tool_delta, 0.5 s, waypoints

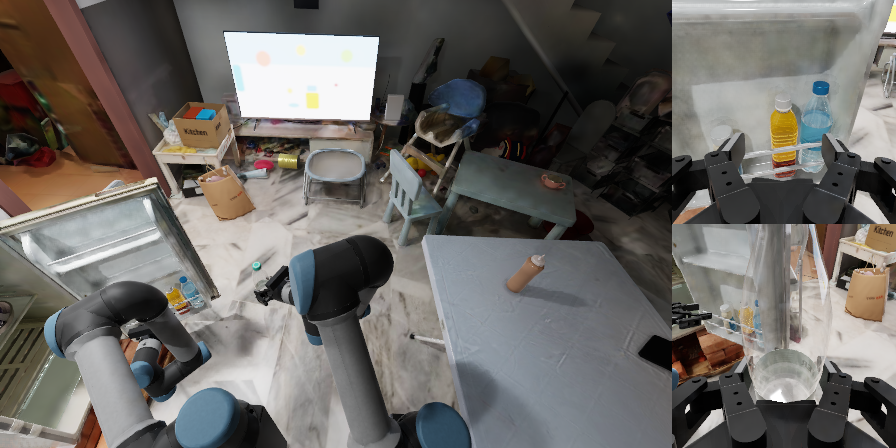R -241 940 573, -72 51 47, 54 0 84, 56. L -684 1135 542, -27 35 90, 95 -2 30, 68. Camera 1678, 2 72 69, 100 -3 0

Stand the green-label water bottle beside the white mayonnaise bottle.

R500500500500500500460 L589584499476498510499
